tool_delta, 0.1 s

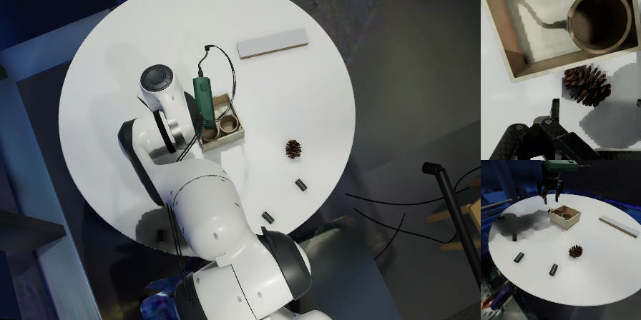R -163 1126 380, 2 100 0, 13 0 -99, 72. Camera 1212, 0 97 25, 100 0 0

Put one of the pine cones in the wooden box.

R501498526500499492499
